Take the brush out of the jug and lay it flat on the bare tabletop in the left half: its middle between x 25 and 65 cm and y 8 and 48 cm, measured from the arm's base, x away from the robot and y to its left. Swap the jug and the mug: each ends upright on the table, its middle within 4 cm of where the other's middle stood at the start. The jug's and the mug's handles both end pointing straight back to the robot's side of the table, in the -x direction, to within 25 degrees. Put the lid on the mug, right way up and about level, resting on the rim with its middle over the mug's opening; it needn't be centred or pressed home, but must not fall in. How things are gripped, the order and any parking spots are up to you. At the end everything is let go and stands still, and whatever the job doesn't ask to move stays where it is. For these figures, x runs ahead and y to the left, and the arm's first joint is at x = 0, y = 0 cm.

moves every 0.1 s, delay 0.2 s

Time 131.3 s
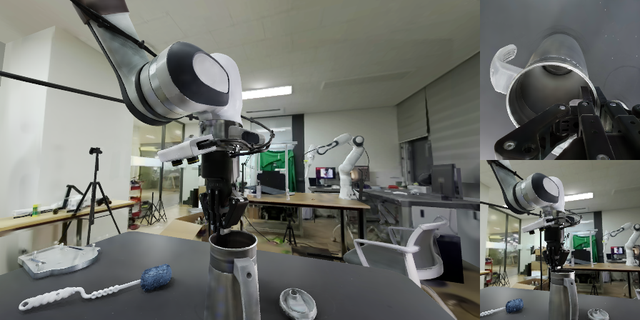C496 R493534331501600499436502577013e431403254

R500503499499499500510
R500505499
R500505499
R500505498
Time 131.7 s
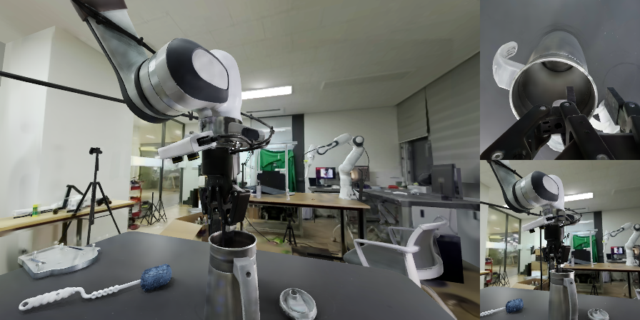C496 R494533332502600499436502576037e431403253

R500505498
R500505498
R500505498
R500505498
R500505499
R501489499
R501474500
R502461514499492500500
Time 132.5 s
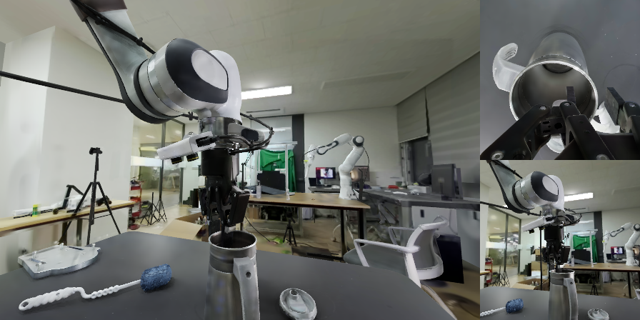C496 R493533331502600499435502576037e431403253

R501452527498485500500
R501465540498481500500
R500483547498480500500
R501500545497481501500
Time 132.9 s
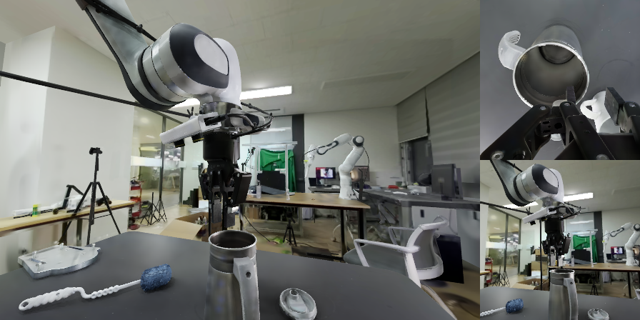C496 R494524335503600500429503571037e429402252

R503516546496480501500
R505526547495479500500
R506527542496482500500
R507531543496481500500
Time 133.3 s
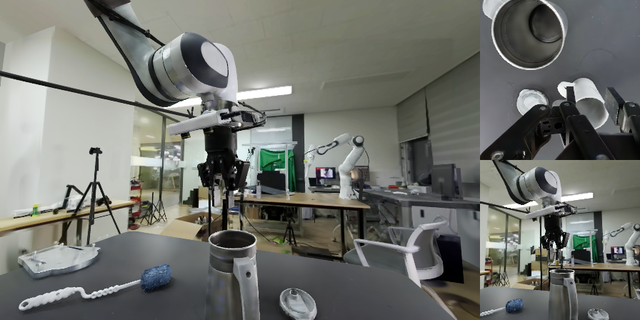C496 R493520347504600501417503555037e431404256

R508533544497480499500
R508531541498482499500
R507535541499482499500
R507538540499481499500
